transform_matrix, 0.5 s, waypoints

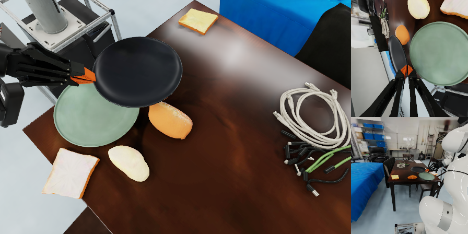R 654 -159 121, 42 68 -61, -31 -52 -79, 6. Camera 1087 -282 633, -31 33 -89, 74 68 0
matrix: 0.853 -0.315 0.417 0.654 -0.522 -0.519 0.677 -0.159 0.003 -0.795 -0.607 0.121; gripper: 0.006

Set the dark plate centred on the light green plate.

matrix: 0.783 -0.379 0.492 0.598 -0.621 -0.479 0.620 -0.270 0.001 -0.792 -0.611 0.081; gripper: 0.000
